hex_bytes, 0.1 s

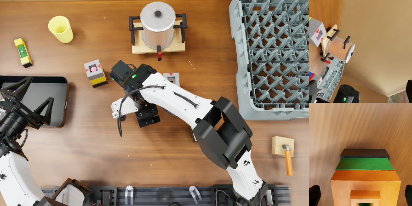R -41 842 242, -2 100 -3, -33 2 94, 91. L -318 664 246, 42 17 89, -27 -91 30, 92. Camera 898, -1 95 30, 100 1 0

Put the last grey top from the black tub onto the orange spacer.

80D81379F7F37F87FF05F8AB7D473888A8876E0009
